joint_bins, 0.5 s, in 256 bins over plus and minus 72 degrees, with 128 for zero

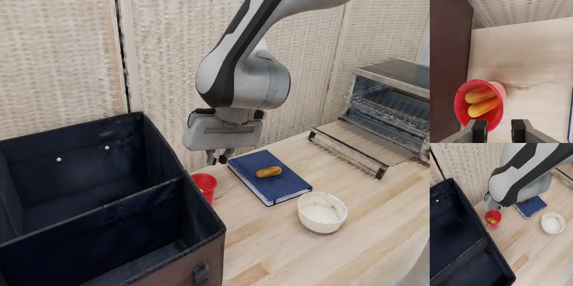R joints 7 13 10 -141 27 155 36, 464 151 132, -1 24 -97, 1 -97 -24, 21. Camera -78 520 556, 72 -48 -50, -55 -84 2

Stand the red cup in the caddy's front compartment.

129 138 130 130 131 136 125 70
